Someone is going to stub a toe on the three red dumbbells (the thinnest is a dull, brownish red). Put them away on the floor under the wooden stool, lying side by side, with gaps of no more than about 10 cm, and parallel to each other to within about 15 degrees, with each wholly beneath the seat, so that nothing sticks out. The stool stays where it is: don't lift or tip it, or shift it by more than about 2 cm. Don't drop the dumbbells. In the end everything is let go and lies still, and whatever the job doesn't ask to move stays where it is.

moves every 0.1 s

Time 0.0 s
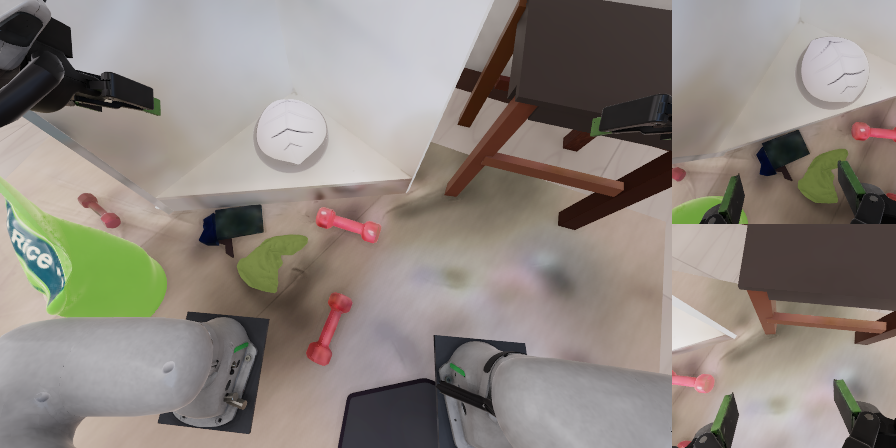C569 R598582313506586550600499490087e570543163 L421582330505586551599500489088e423543177

R494505498498500500500 L489499497501496500500
R489511495496501500500 L477498494502492499500
R483516493494502501500 L467497490503489499500
R482516493494502501500 L467498490503489499500
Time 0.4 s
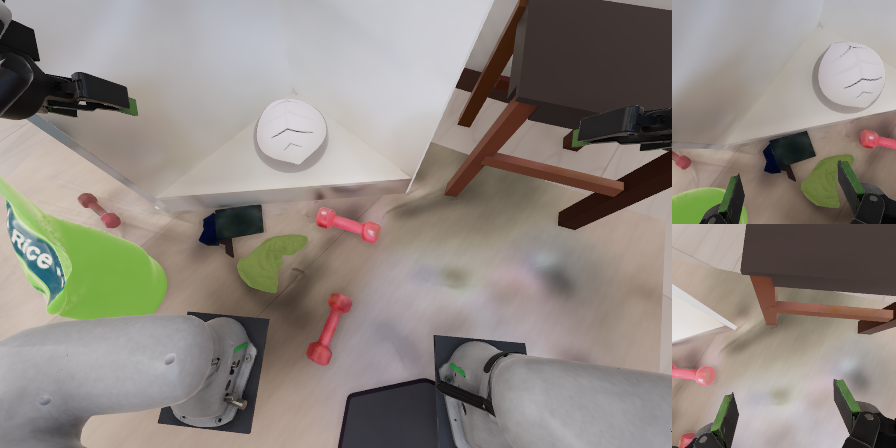C569 R594586311506589545599499489087e570543163 L411581327501584554600499501088e428546175

R481517493493501501500 L467498491503489500500
R481517493493501501500 L467498491503489500500
R481517493494502501500 L466499491503489500500
R482516493494502500500 L466498491503489500500
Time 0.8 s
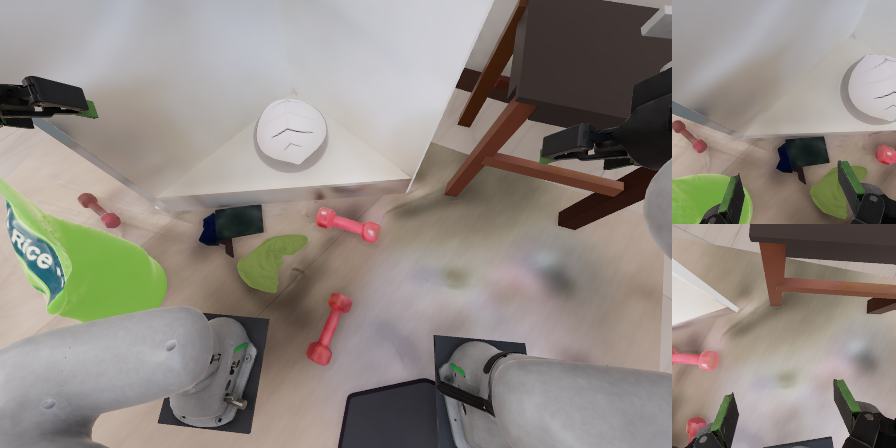C569 R586594308506593536599499487087e570542164 L397580324492582556598497518088e436549173

R481517492494502500500 L466498493503489501500
R481517493494502501500 L467498493503488501500
R481517493494501501500 L466498493503488501500
R482518493493501501500 L465498493503489501500
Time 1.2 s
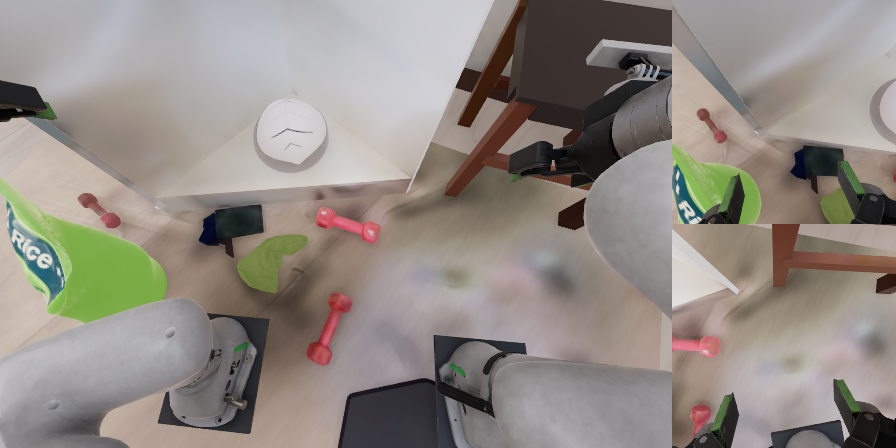C569 R579601304506596527599498485087e570540165 L383579321481579558594497534088e443549175

R481517493494502501500 L465498494503489501500
R481517493494502501500 L466498495502489501500
R481517492494502501500 L465498495502489502500
R482517492494502501500 L465498495502489502500
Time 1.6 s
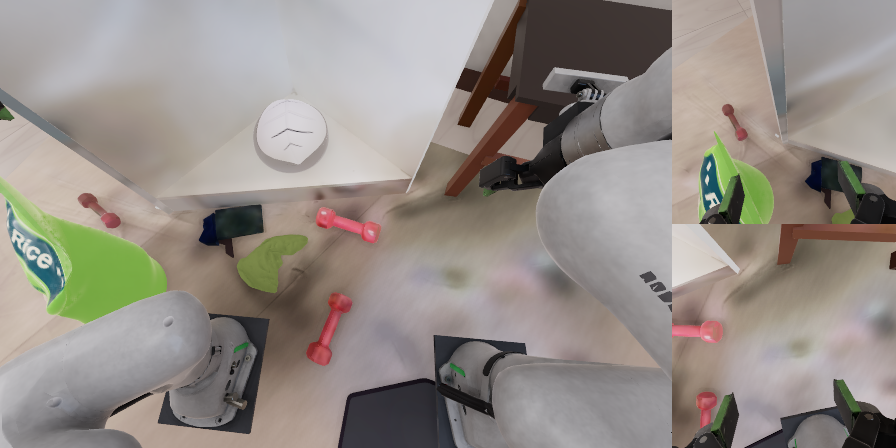C569 R571608301505598519598498483087e571537168 L368578318471577557587497549088e449545180

R482517493494501501500 L465499496502489502500
R481517492494501501500 L465499496501489502500
R481517492495502501500 L464499497501489502500
R481517492495502501500 L464500498501489502500
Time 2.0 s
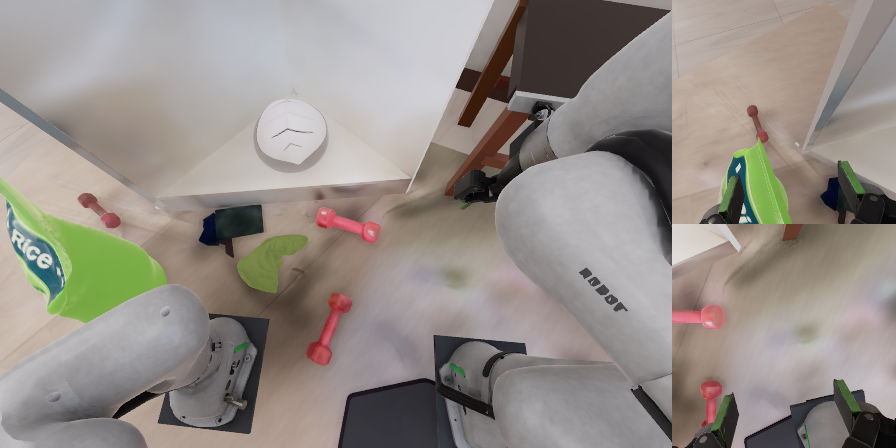C569 R564615298504599511598498481087e572534172 L353577317460575553578497563088e452538189

R481518492495502501500 L465501499501489503500
R481518493495502501500 L465502500500489503500
R481517493495502501500 L465503500499489502500
R482517493495502501500 L464504501499489502500
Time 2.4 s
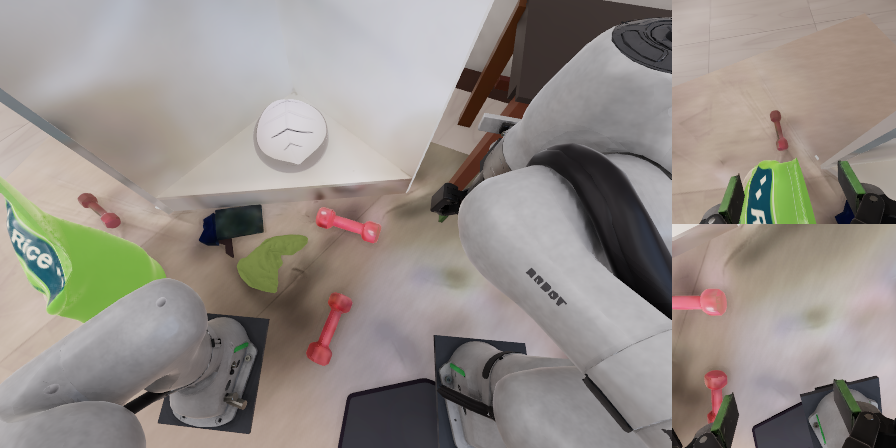C569 R556622294503600503598498478087e573530176 L339578316450573546567499574088e452529201

R482517493495502501500 L465505503499490502500
R481518493496502501500 L466508504499490502500
R481518492496501501500 L466510505498491502500
R481518492496501501500 L466510506497491502500
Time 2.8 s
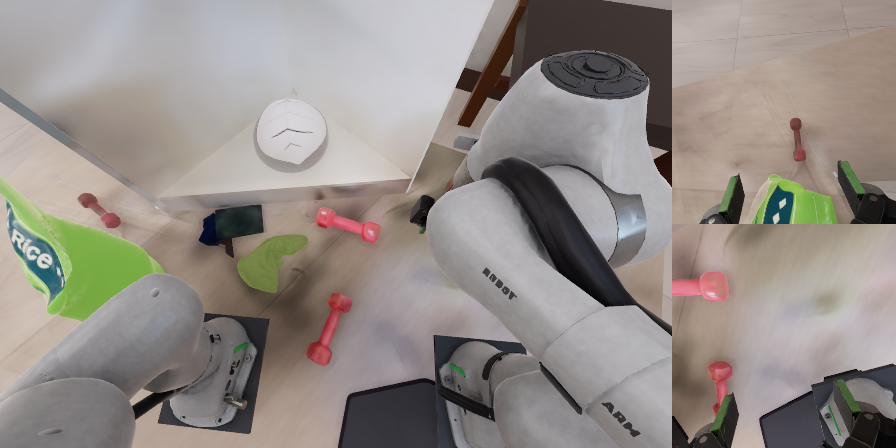C569 R549630291501600496597498477087e573527181 L325582318443573537556502583088e447521216

R482517492495502501500 L468513507497492500500
R481517492496502501500 L469513507497492500500
R481517492496502502500 L470516508497493499500
R481517492496502502500 L471517509497493499500
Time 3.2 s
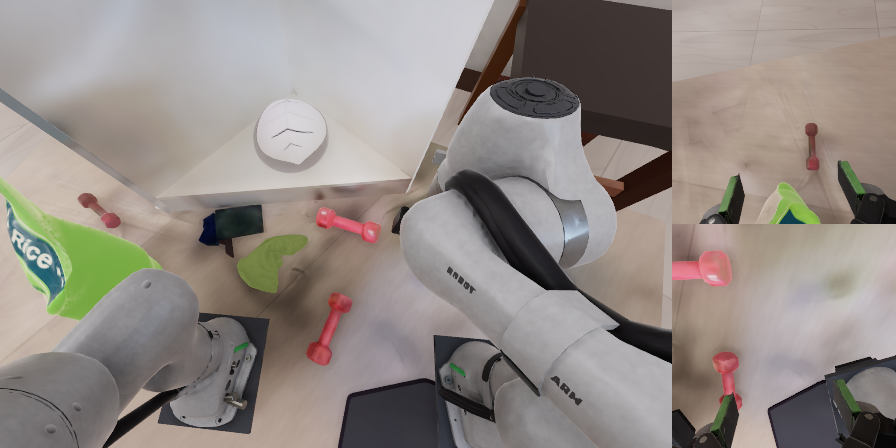C569 R541637287499599490597498474087e573523188 L312589320440575527546505589088e438516231

R482518492496502501500 L472520510497494498500
R481517492496502501500e492492518 L473520510497494498500
R480517491496502501500e492493517 L476523510497495497500
R482517492496502501500 L477523510496496496500
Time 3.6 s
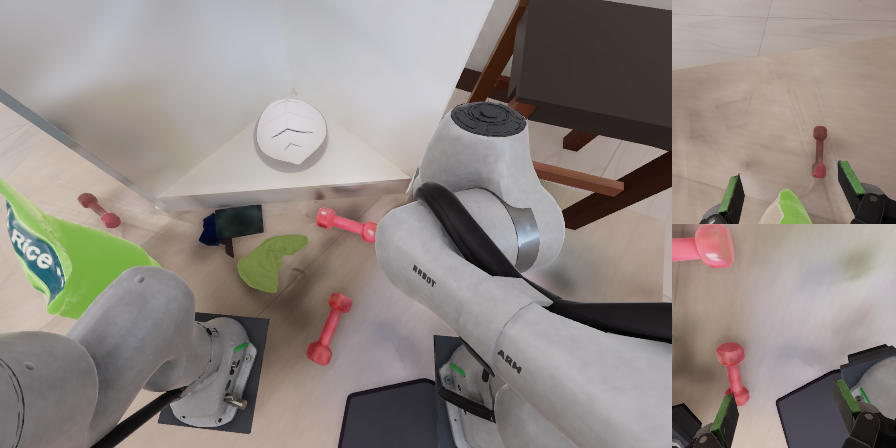C569 R535643284498599484596498472087e571520194 L303597324441578520540507591088e427514241

R482517492497502501500 L479525510497497495500
R481517491497502502500 L479526510497497495500
R481516491497502502500 L482528510498498494500
R482517491497502501500 L484529510498498493500
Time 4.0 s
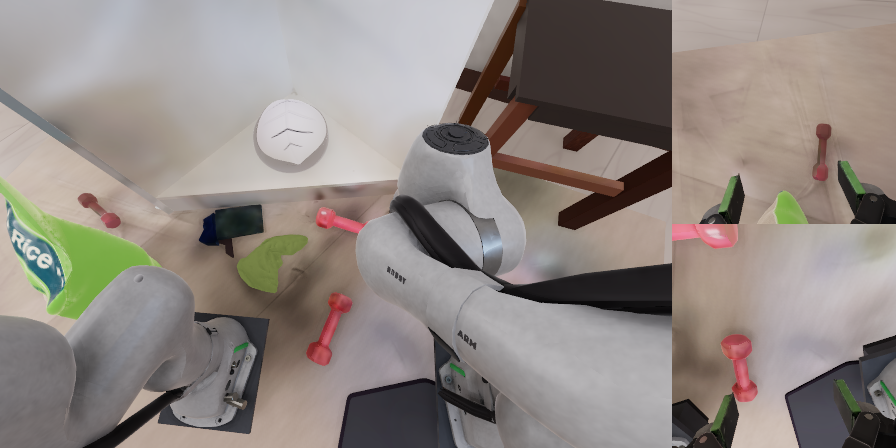C569 R527650280495598479595498469087e570517204 L294610328448584514536507593088e412516249

R481517491497502501500 L487530510498499492500
R480517490497502501500 L488531510498500492500
R481517490497502502500 L489531510499501491500
R482517491497502502500 L490531509500501491500
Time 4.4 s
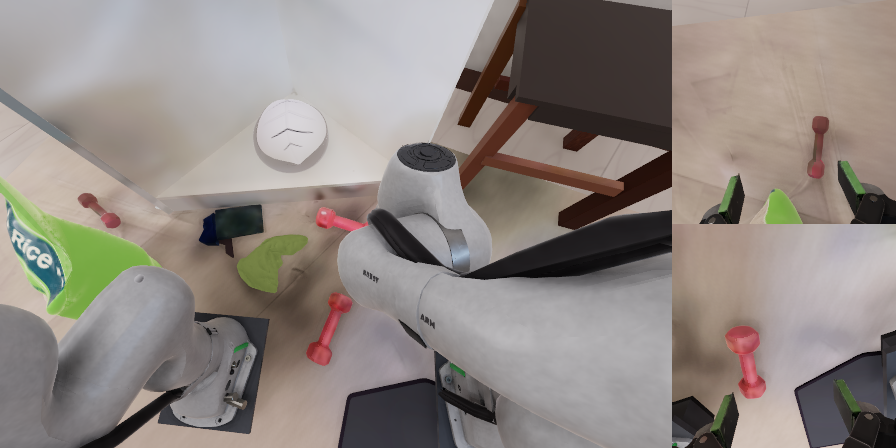C569 R519657275493596475594498467087e567516214 L290624331458590512537505593088e400520256

R481517491497502502500 L492532509500502490500
R481516490497502501500 L494532509500502490500
R481516490497502501500 L495533509501503489500
R481516490498502501500 L496532509501504488500
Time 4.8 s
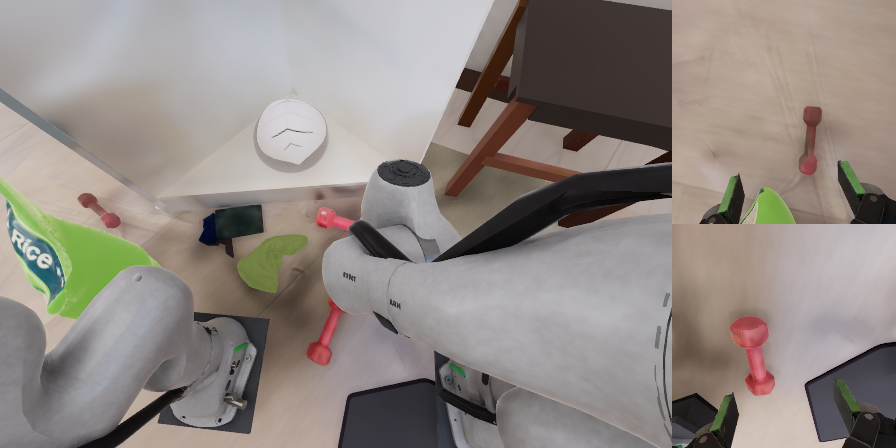C569 R512664271490595471593498465087e564515225 L288638334473595513540499591088e389526261

R481517490498502502500 L497533508501504488500
R482518489497501502500 L497532508501504488500
R483517490497501501500 L499533509502505487500
R483516491498502501500 L500533508502506487500
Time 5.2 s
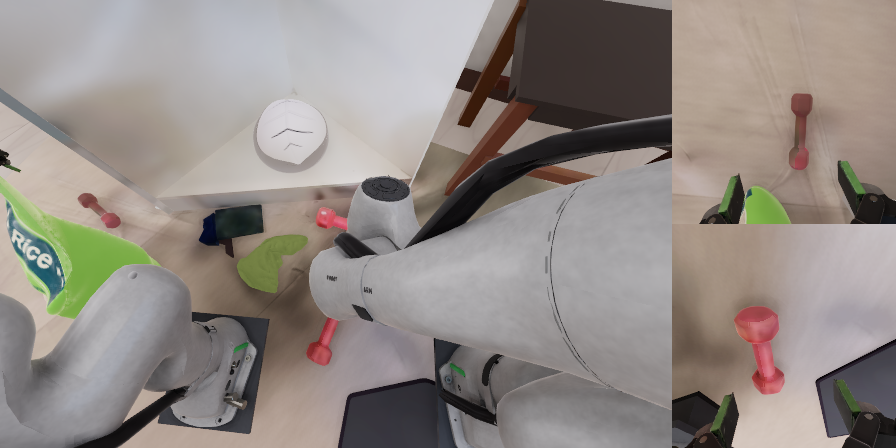C569 R505671267488594467593499463087e561517236 L287652337491598515545490589088e378534264

R485514492 L500533508502506487500
R488513492499501501500 L502533508502506487500
R489512493498501501500 L502532508502507487500
R489512494 L502532507502507487500
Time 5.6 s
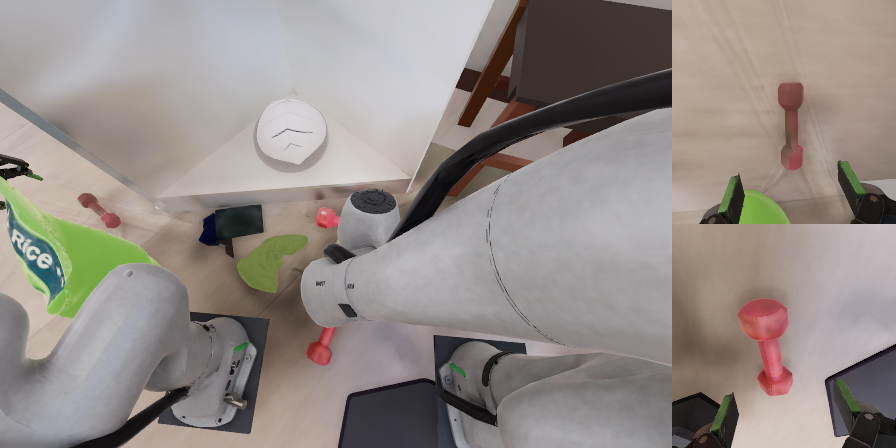C569 R500676264487593465592499462087e558519244 L289666339511598517551480584088e367545266

R491511495499501501500 L503528507502506489500
R492509495 L503525507502505490500
R494508495 L503521505501504492500
R493508495499501501500 L503519505501504493500
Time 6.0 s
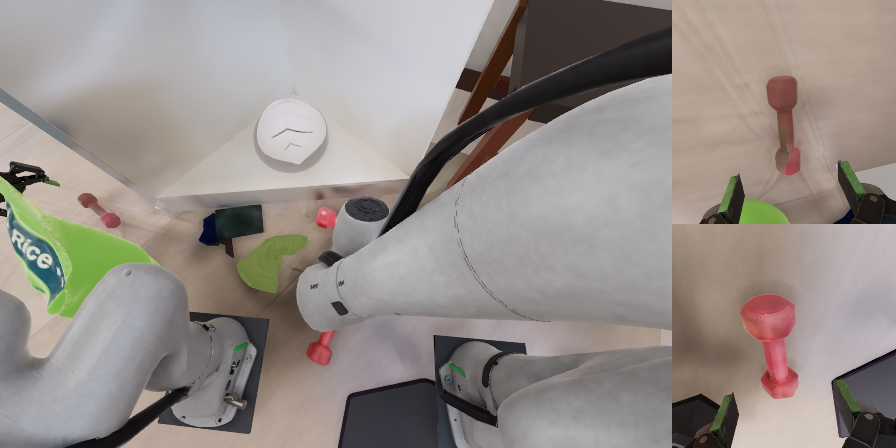C569 R498680262486592465592499461087e556521250 L290677341526595517553472580088e359556267

R494508496 L503516504501504495500
R495507497 L503513504501503496500
R495507497 L502511503501502497500
R496507496 L503511503501502497500
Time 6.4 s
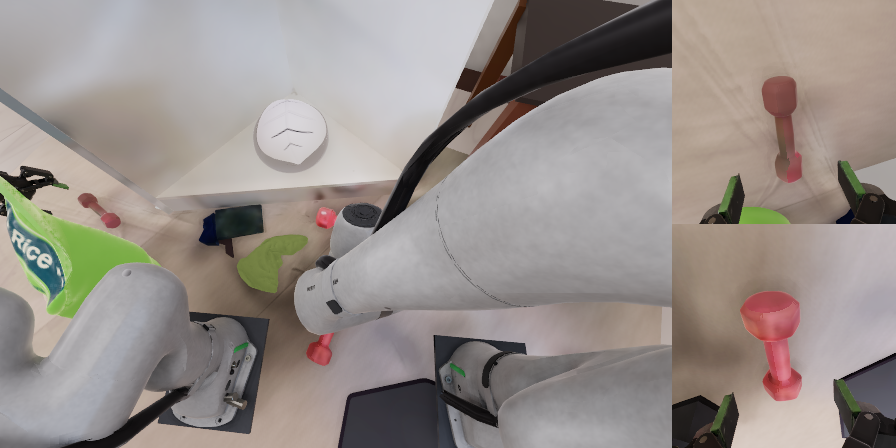C569 R496683260485592464592500461087e554523254 L292683342531594516555468577088e356563269

R496508497 L504511503500502497500
R496508498499501500500 L503510504500502497500
R496508498 L502509504
R497507498 L501509502
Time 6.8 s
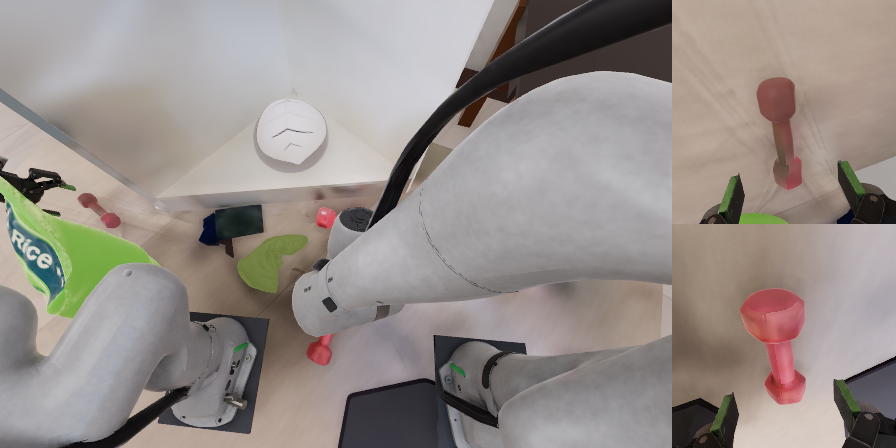C569 R494685259484592463592499460087e553525258 L293687343535592516555466576088e355567270

R499506498 L502507501500501499500
R499505498 L502507501
R499505499 L502507502
R498506499 L502508502
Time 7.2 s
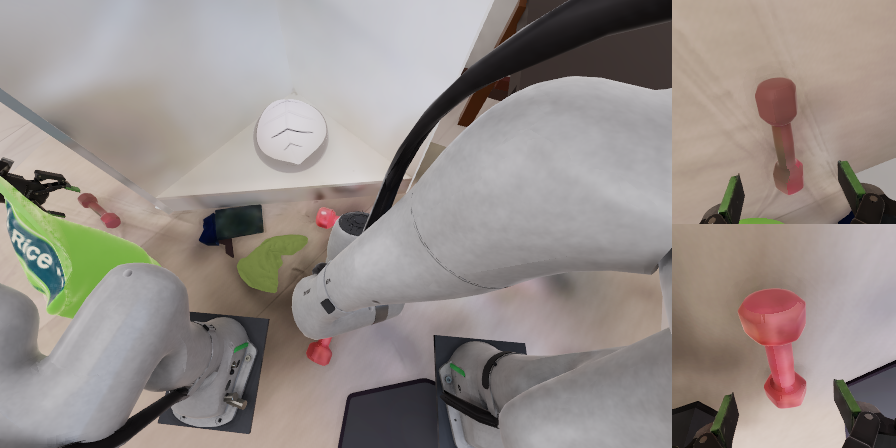C569 R494687258484592463592500460087e552527260 L294689343536592516555466576088e355569270

R499504499 L501505501
R499502500 L500503500
hold
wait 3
R498509496500500500495 L505508499500500498494
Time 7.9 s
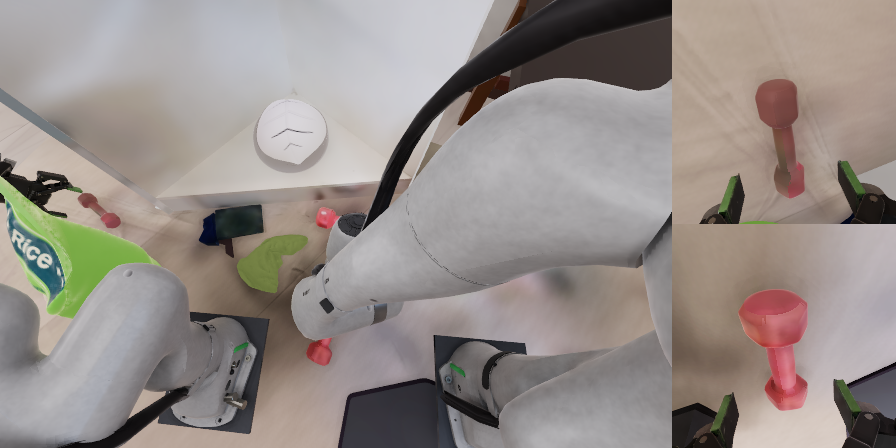C569 R494688258484592463592499460087e550528262 L294691343536592516555466576087e354570271

R496518491500500500495 L510517498499501497494
R494527488500500500482 L513526500499501497478
R494528490501500501486 L511527503499501499483
R495523493501499501480 L508522504500500500475
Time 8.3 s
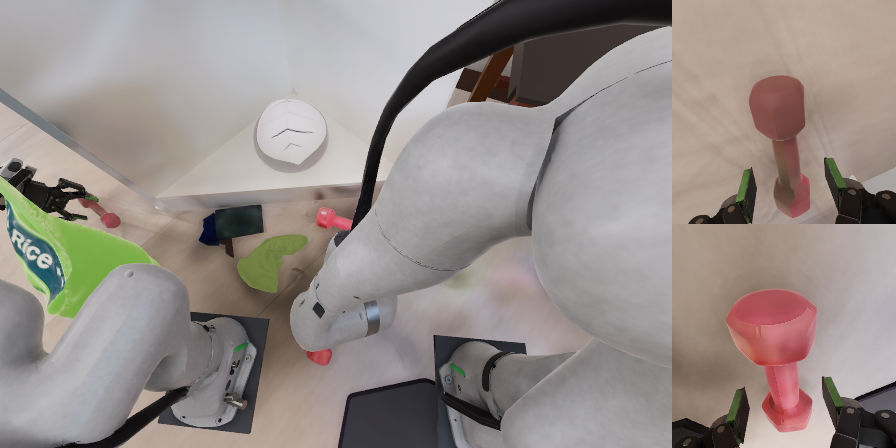C569 R492698253484592464592500460069e545536270 L299700343539591514555465576066e354574272

R497519494500500500490 L507518502500500500486
R497514495500500500489 L505513501500500500486
R497511496 L505511502500500500494
R499507497500500500460 L503506502500500500460
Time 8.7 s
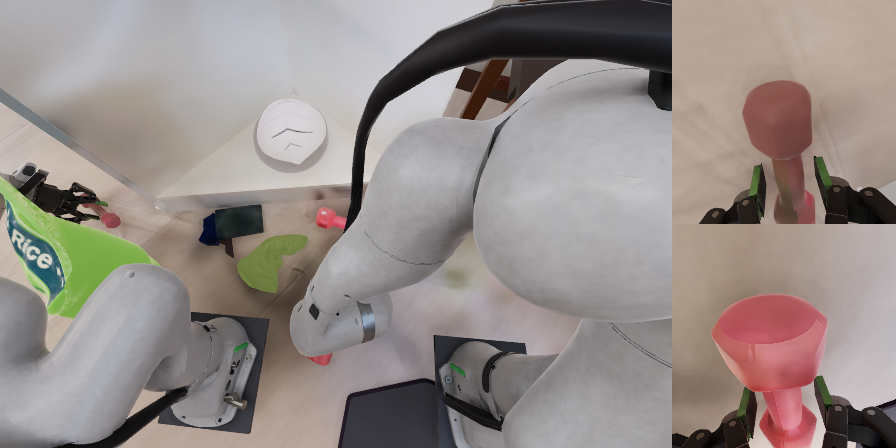C569 R491704251485592464592500460056e541542275 L301705344539591514555465576048e353577273

R498504499500500500460 L501503501500500500460
R498501501500500500460 L501503500500500500460
R500501500500500500460 L501503500500500500464
R500500500499500500464 L501502500500499500474
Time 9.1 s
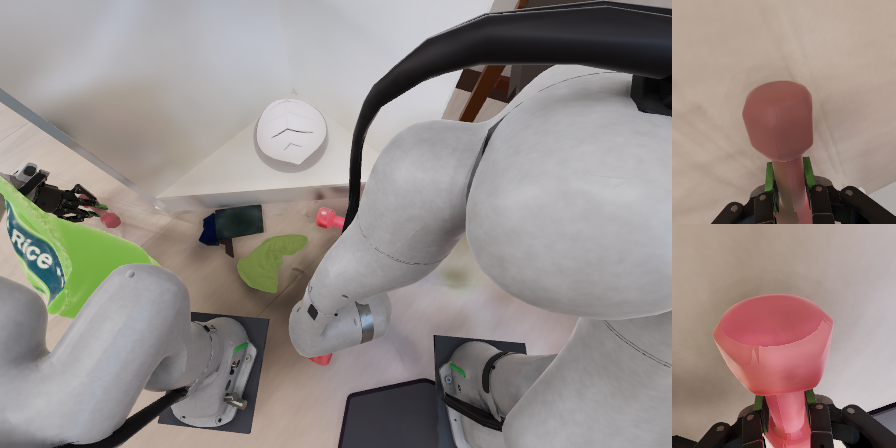C569 R490704251485592464592500460034e541543275 L301706344539591514555465576027e353577273

R501500499499500500466 L501502500500499500474
R501491500499500500466 L497492499500499500474
R502481501500501500466 L494482498
R506468506500503500490 L491466498499499501490
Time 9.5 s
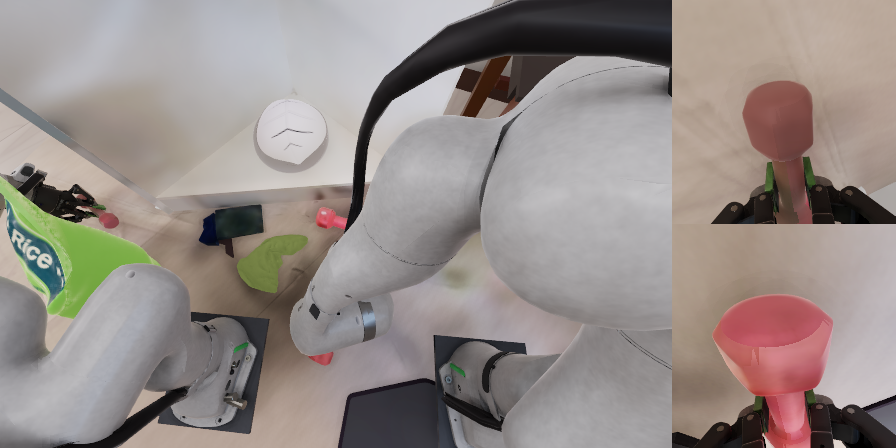C569 R491700252485592464591499459034e543539272 L300703343538592514555466576027e354575273

R507460509500505500490 L491452500
R512467511499507499490 L495454501499499500490
R513475512499508499490 L497464501
R506488506499504500490 L499482500
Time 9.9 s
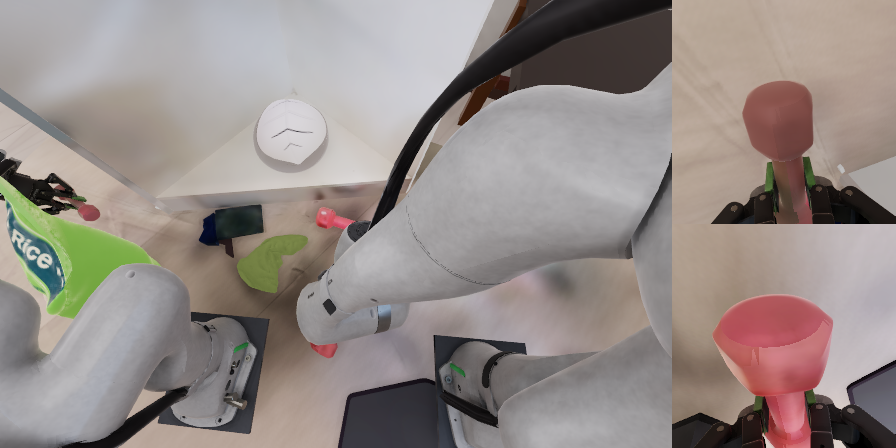C569 R497689257483592465587498451034e551528263 L297689343537592513554467577027e356567272

R500494501 L500490501
R496498498 L501494500
R496497499 L500494501
R497497500 L499492502
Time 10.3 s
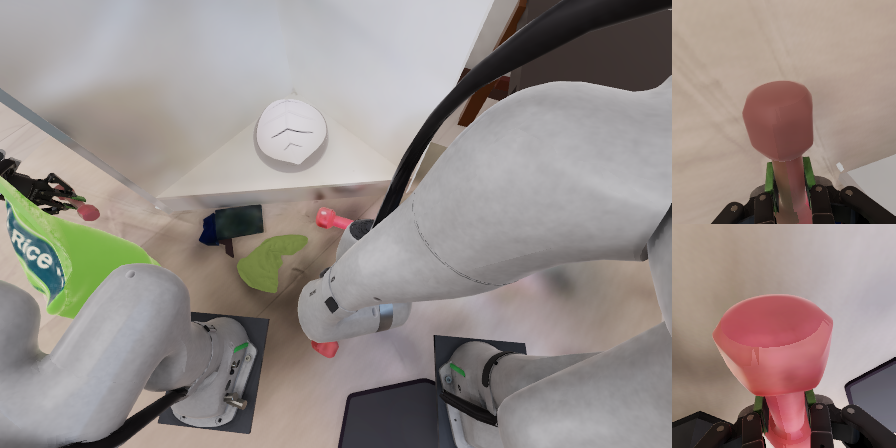C569 R497689256483592464587498451034e552528262 L298689343537592513554467577027e356567272

R497497500 L499492501
R498498500 L500494501
L500498500
hold
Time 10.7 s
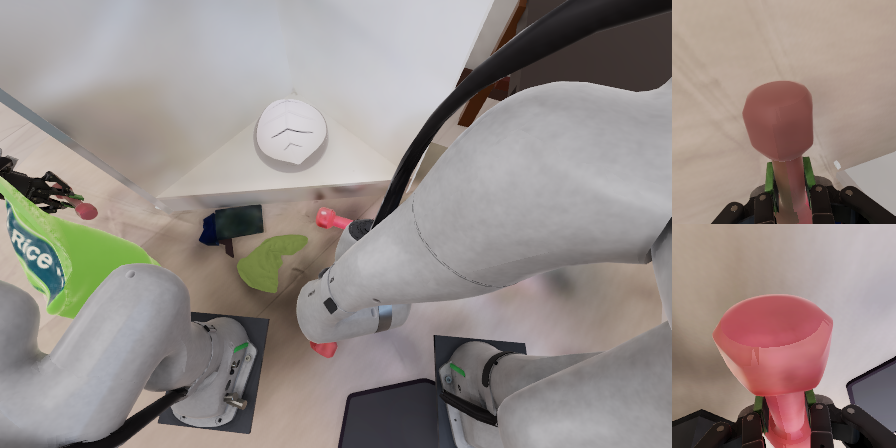C569 R496689256482592465587498451034e553527261 L297687343537592513554467577027e356566272

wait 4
R506496506500501500490 L499488500499499500490
R512492511500503500490 L498476500
R516490514500504499490 L497464498499500501490
R515491512500505499490 L497463496498500501490
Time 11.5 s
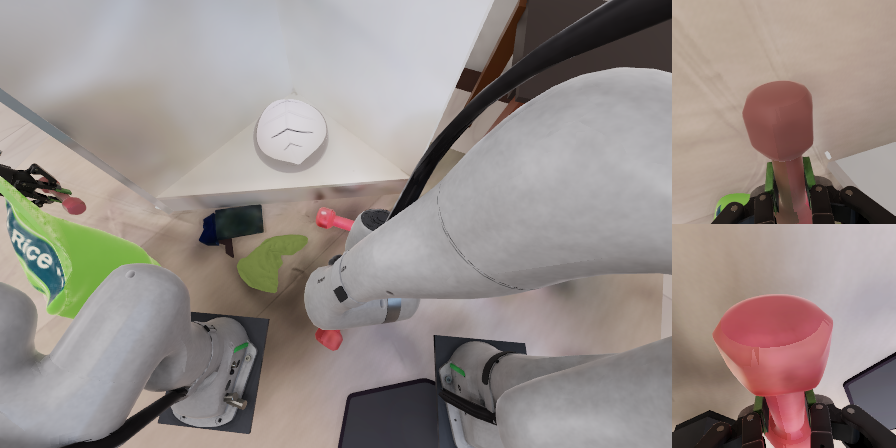C569 R501685261481592465584497446034e556524258 L296677343537592512554468578027e358561271

R512493509500505499490 L498469494
R513494510500505499490 L498470493497499501490
R513495510500505499490 L497468493497499502490
R513495511500506499490 L498464492497499502490
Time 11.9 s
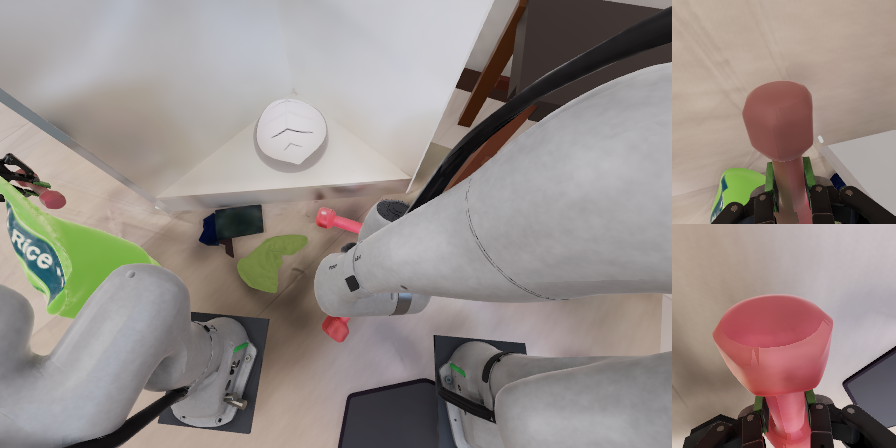C569 R506683265480592467580496440034e559522253 L295663341535593510553471580027e362555270

R508497508500504500490 L499477494
R509496507499505500490 L498480493498500501490
R510496509499507500490 L498476492497499501490
R515495512500507499490 L497464490497499502490
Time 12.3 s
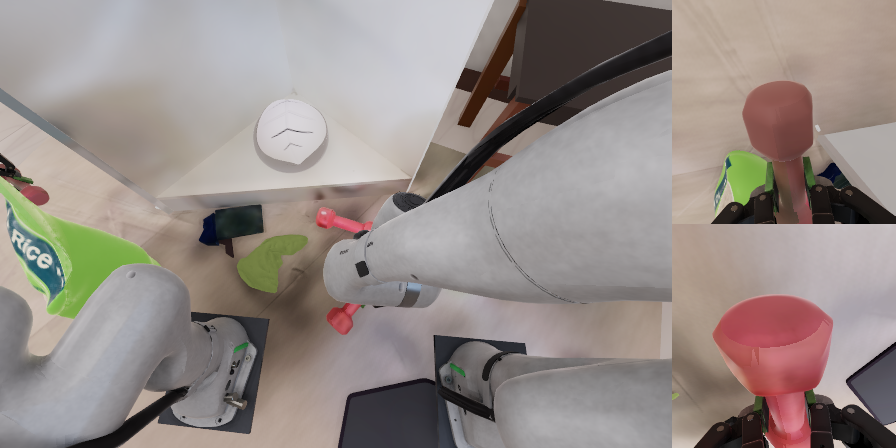C569 R509682268478592468575495434034e560520251 L294655339534594508553474581027e364550269

R510497508500504499490 L498472493
R508497506500505499490 L499479494497499501490
R510496509500507499490 L499479492497498501490
R515494513500508500490 L498465490496499503490
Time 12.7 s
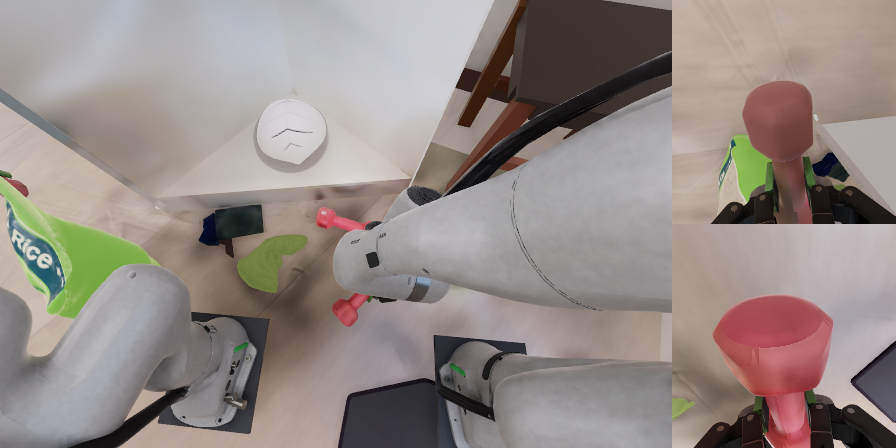C569 R515680272476593471567494426034e562519247 L293641336532595505552478583027e368545268

R510496507499504500490 L499472492498499502490
R508497506500504500490 L501478493497499501490
R510497509500507499490 L500479493498498501490
R515495513500509499490 L500465489497498503490
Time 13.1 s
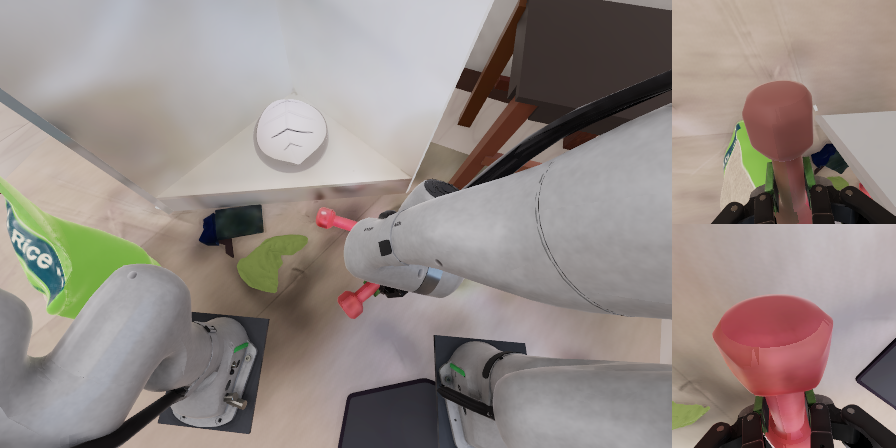C569 R519678275474593473560493420034e563518244 L294630333530595503550481584027e371541266

R511497508500505499490 L501472491498499502490
R509497507500505500490 L503478492497499501490
R511497508500507499490 L504479493498498502490
R515495512500508499490 L504466490497497503490
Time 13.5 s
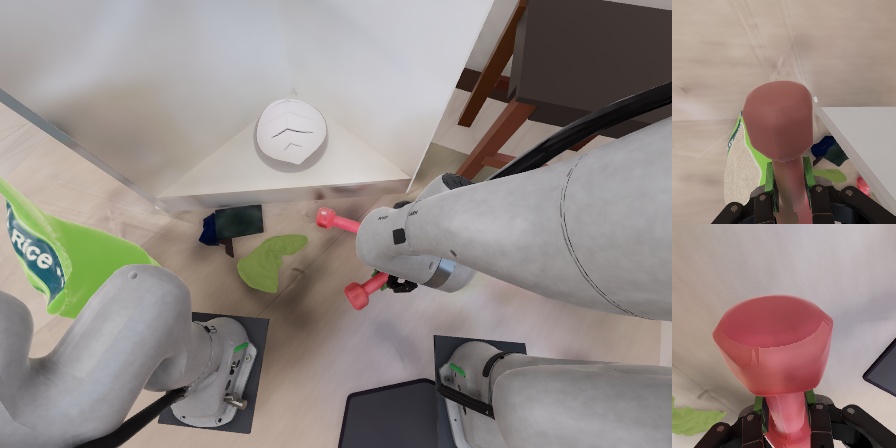C569 R523677278473593475553493415034e564517242 L295621330529596501549484586027e375537265

R510497508500505499490 L504473491498498502490
R509497507500505499490 L506480491498498501490
R512497509500507499490 L506481493499498502490
R516495512501508499490 L511467490498497503490
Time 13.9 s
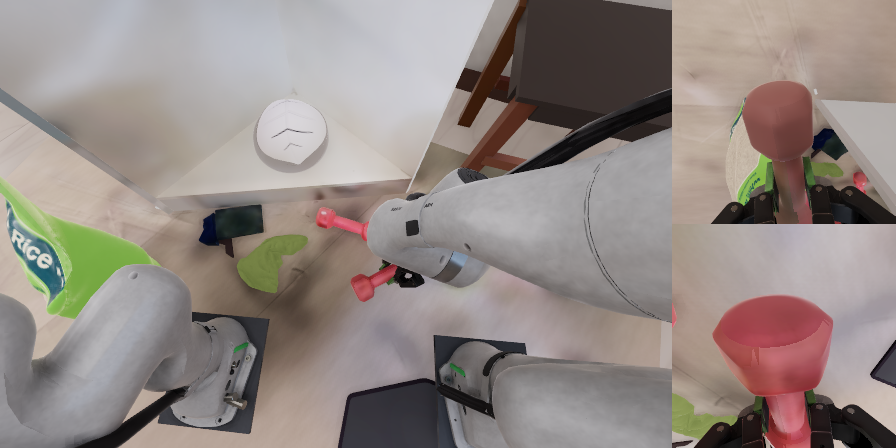C569 R529675282471593478543492410034e565516239 L298608326526597500546488588027e380532263

R510496507500505500490 L509474492499498502490
R508497506500505500490 L510482492499498502490
R511497509500508499490 L512483492499497502490
R517496513501509499490 L518470490499497503490
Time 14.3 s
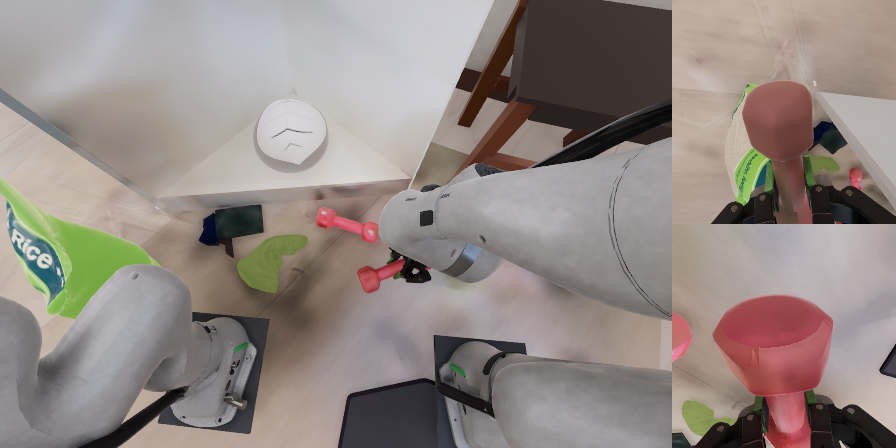C569 R533674285470594481533492406034e566516237 L304598323524597499543490590027e387526260

R511497508501505499490 L513476493500498502490
R511497507500506499490 L513485493500498502490
R514495510500509499490 L515487493501497502490
R517495512501509499490 L519479493501497503490
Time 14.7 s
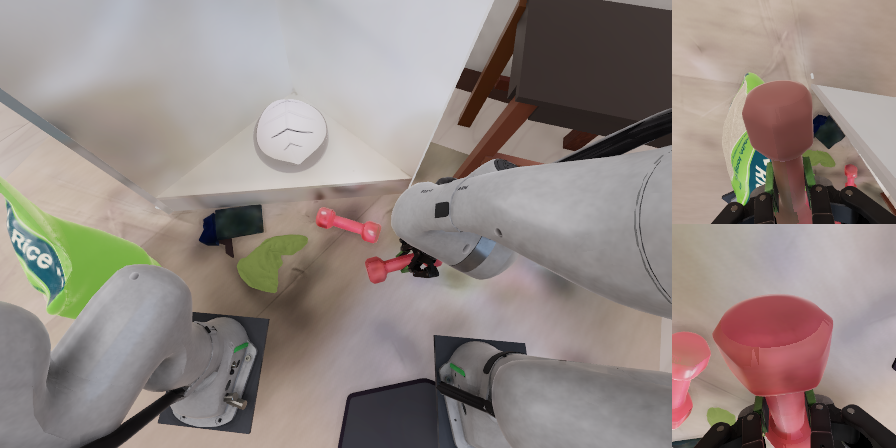C569 R539673289469594486522492403034e567515234 L311589320522598500541491591027e396521256

R519495512501510499490 L522476492501497503490
R520496513501512498490 L522484492501497502490
R525494517502514497490 L525487493502497502490
R526495517501514497490 L527484493502497503490
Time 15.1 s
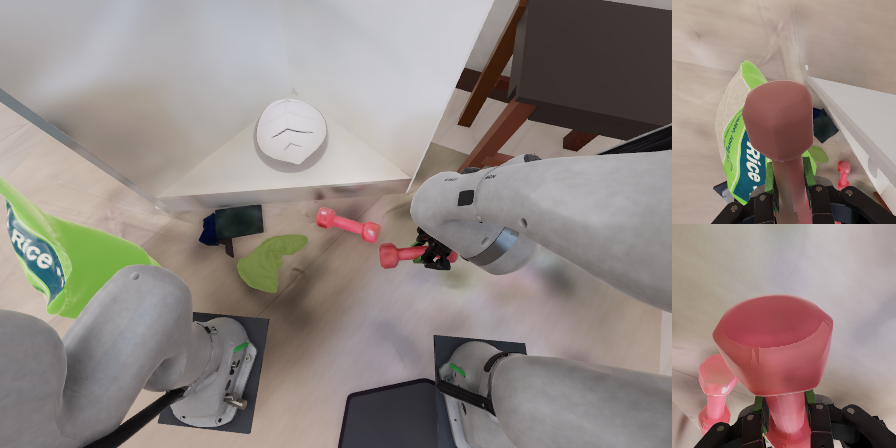C569 R547671294470595493503493400034e568515232 L322581317519598502538490592027e408517250

R525496515501513497490 L529486493502497503490
R526496515501514497490 L529489494503497502490
R526496515502514497490 L529491494504497502490
R525496515501514497490 L529492494504498502490
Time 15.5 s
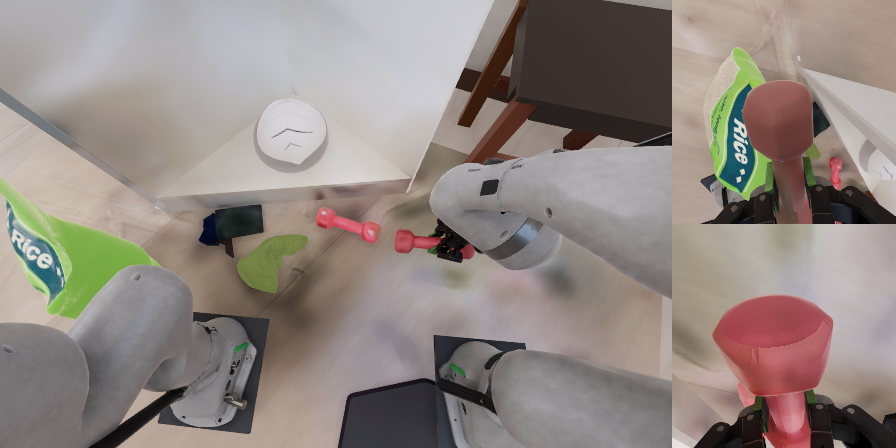C569 R558669300473596500481495402034e568515231 L335576314517598507535488593027e423514244

R526497515501514496490 L530494495504498503490
R527498515501514496490 L531495496504498502490
R526499516501514496490 L531497496504499502490
R526499515501514497490 L531497496504499501490
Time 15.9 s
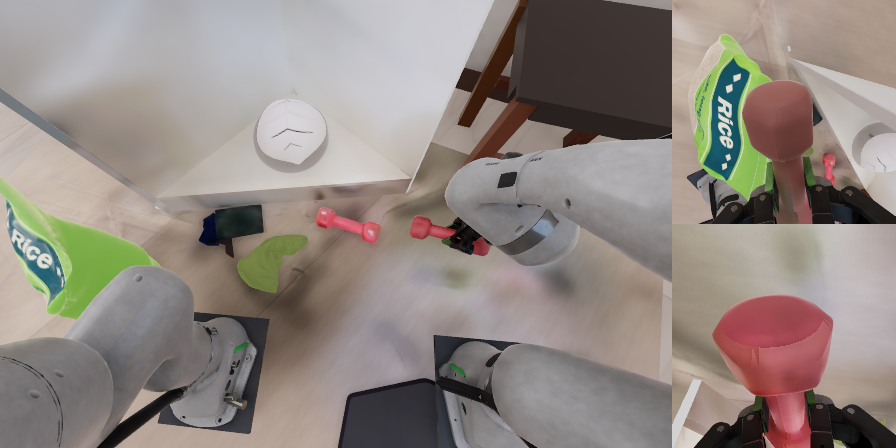C569 R568668305478597506460497408034e569515232 L349574312516598511534484593027e437515236

R527500516501515496490 L530499497505499502490
R528501515501515496490 L530500498505499501490
R527502514501514496490 L531502498505500501490
R526503514501514497490 L531503499505501500490
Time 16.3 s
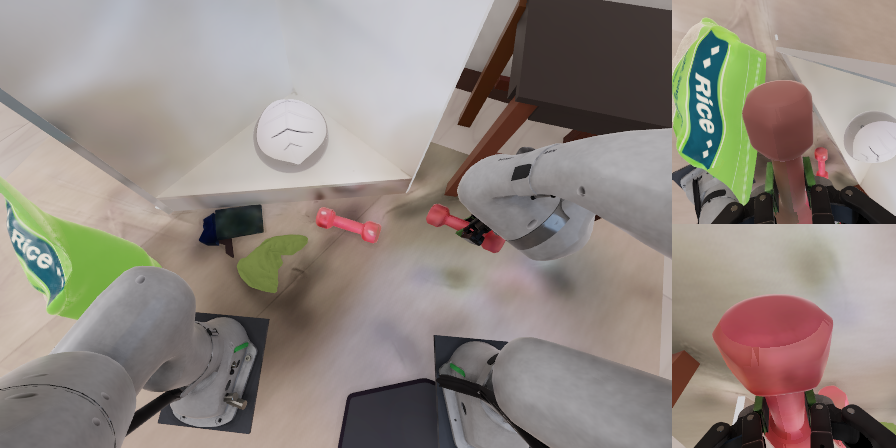C569 R578668309484598510443499418034e571515235 L362574311515598516534480592027e448518230

R528503514501514497490 L530503500505501500490
R528504514500514497490 L530504500505501500490
R528505513501514497490 L530506501505502500490
R527506513501514497490 L530508502505503499490
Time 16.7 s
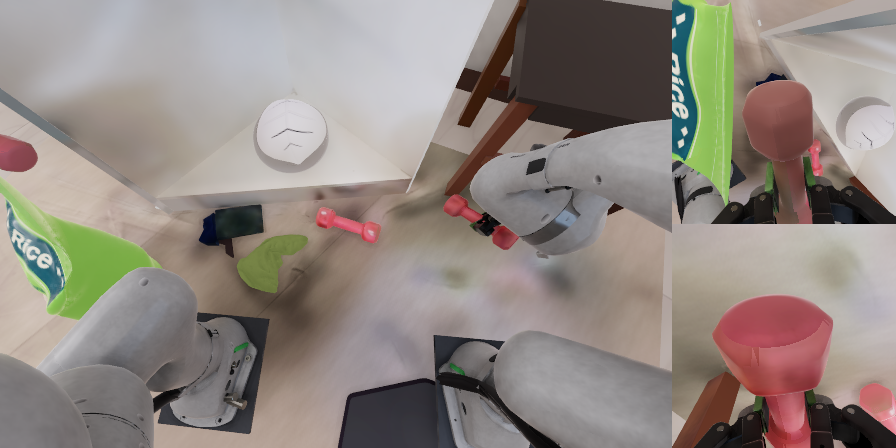C569 R590670314491599514425502434034e576516242 L378577310518596521537473589027e458523221

R527508512501514497490 L530509503504505498490
R528508512501514498490 L528510504504506498490
R529509512502513498490 L528511505504506497490
R528509511502513498490 L529512505504506497490
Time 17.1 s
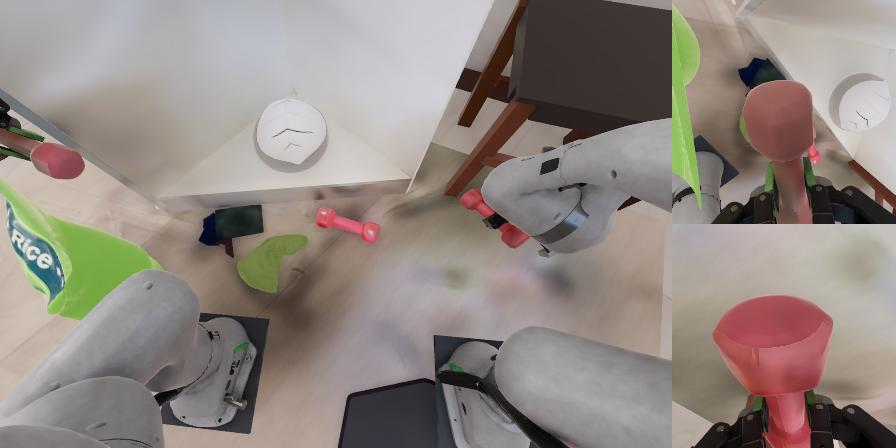C569 R599673317495599516414504450034e582518248 L390581311523594523543469585027e462527215

R527511510502513498490 L528513506503507496490
R526511509502513499490 L527513507503508496490
R527512509503512499490 L527515508503509495490
R528512509503512499490 L527517508502510495490
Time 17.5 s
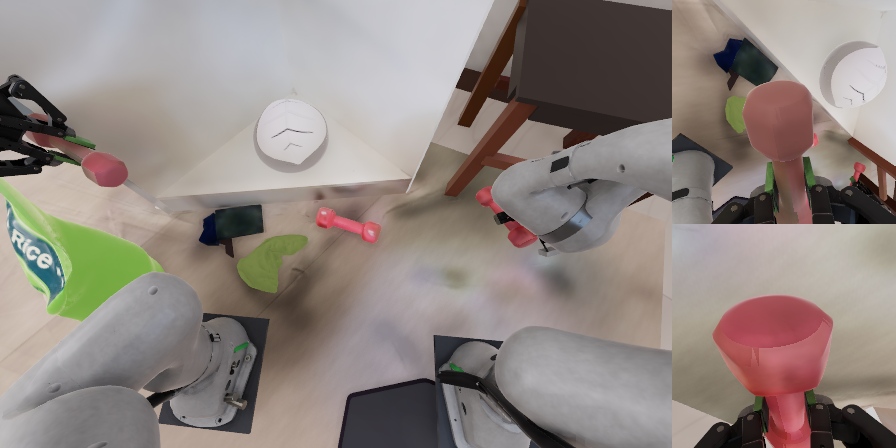C569 R611678320500598519405506470034e590521255 L404589313534592521553463576027e461529210

R527512508503512499490 L525516509501509496490
R526512507503512500490 L524516510501509496490
R527512507504512500490 L524517511501510495490
R528512506504511500490 L525518510500510495490
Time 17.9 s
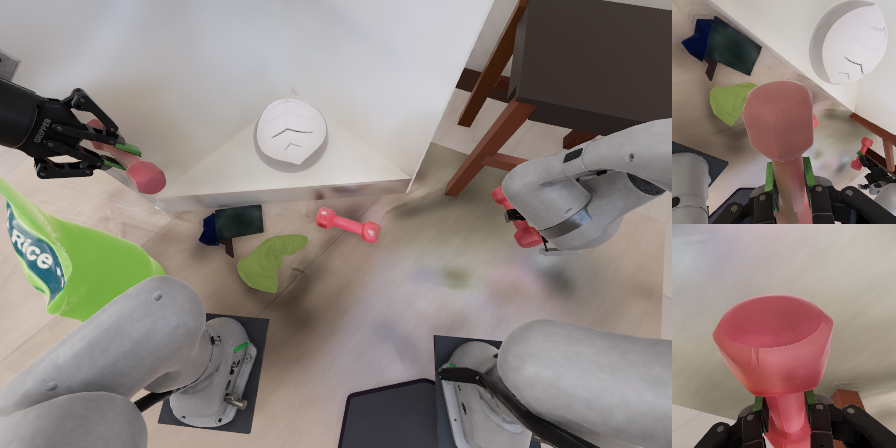C569 R622683322503597522401505489034e600526261 L416597316543589514561459568027e457527210

R528513505505511500490 L524518511499510496490
R526513505505511500490 L525517511499510496490
R525513504505511500490 L524517511498509496490
R525513505504510500490 L524518511498509497490
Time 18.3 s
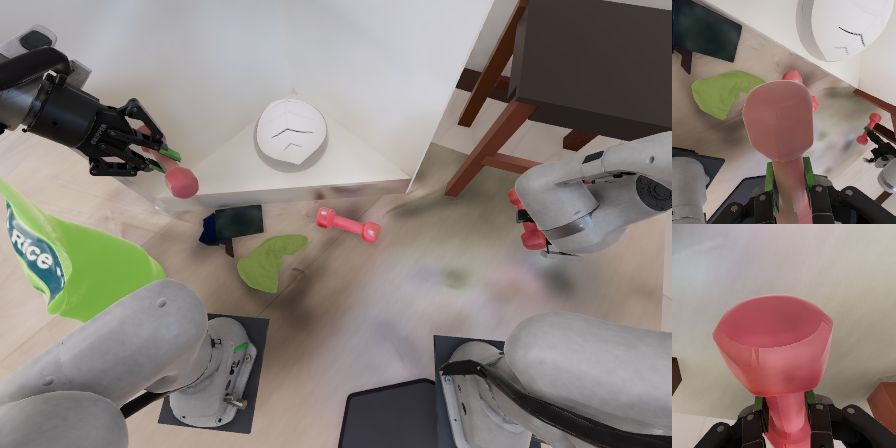C569 R632688323505596527400504504034e612532262 L426604318549587505568458560027e452523212

R523512506505509500490 L525518511498509497490
R523511505505509500490 L525517511498508497490
R521512504505508500490 L524516511498507498490
R519511505504507500490 L525516510498507498490
